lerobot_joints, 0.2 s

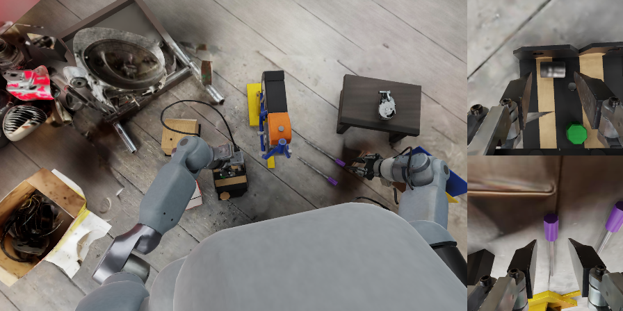R joints -83 71 63 78 149 0 68, 258 -436 57, 36 33 -87, -67 74 0, 30. L joints 50 -75 12 -73 34 18 60, 342 -35 39, -3 -44 -90, -100 8 -1, 40. Camera 102 32 1203, 24 -5 -97, -22 -98 0
{"right_j1.pos": -82.6, "right_j2.pos": 70.5, "right_j3.pos": 62.7, "right_j4.pos": 78.1, "right_j5.pos": 148.7, "right_j6.pos": 0.0, "right_j7.pos": 68.3, "right_grip.pos": 30, "left_j1.pos": 49.8, "left_j2.pos": -75.0, "left_j3.pos": 12.2, "left_j4.pos": -72.6, "left_j5.pos": 34.5, "left_j6.pos": 17.8, "left_j7.pos": 60.0, "left_grip.pos": 39}

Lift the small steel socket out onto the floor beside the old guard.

{"right_j1.pos": -82.6, "right_j2.pos": 70.5, "right_j3.pos": 62.7, "right_j4.pos": 78.1, "right_j5.pos": 148.7, "right_j6.pos": 0.0, "right_j7.pos": 68.3, "right_grip.pos": 30, "left_j1.pos": 48.3, "left_j2.pos": -74.7, "left_j3.pos": 14.9, "left_j4.pos": -70.6, "left_j5.pos": 32.1, "left_j6.pos": 17.7, "left_j7.pos": 58.0, "left_grip.pos": 40}
